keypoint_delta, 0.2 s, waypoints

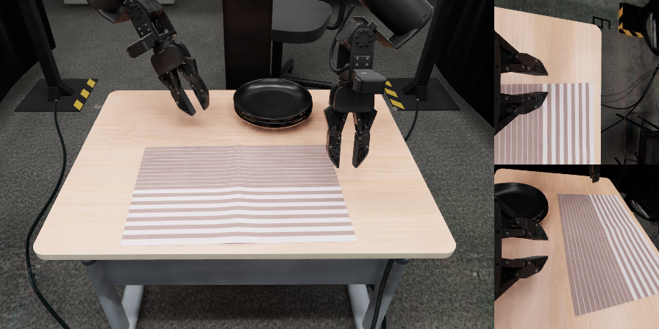R -126 533 839, 45 84 -31, -87 50 8, 33. L 203 531 635, 0 94 -35, -100 -1 -2, 34. Camera 607, 0 65 76, 100 0 0

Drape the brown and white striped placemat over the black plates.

R480499440479518500464508497 L498514502497501501506500502
